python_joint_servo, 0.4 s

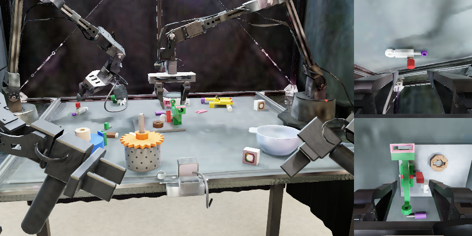R joints -9 26 -5 1 69 76, 59 -10 78, -1 0 -100, -10 100 0, 53. L joints 27 13 28 30 82 37, 218 297 70, 24 62 -75, -93 37 1, 46. Camera -1022 106 369, 95 -11 -30, -12 -99 0
right.servo_j([-0.149, 0.446, -0.090, 0.016, 1.210, 1.324])
right.gripper.move(0.053)
left.servo_j([0.477, 0.220, 0.481, 0.522, 1.431, 0.638])
left.gripper.move(0.046)

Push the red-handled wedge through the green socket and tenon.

right.servo_j([-0.146, 0.468, -0.064, 0.018, 1.165, 1.323])
right.gripper.move(0.054)
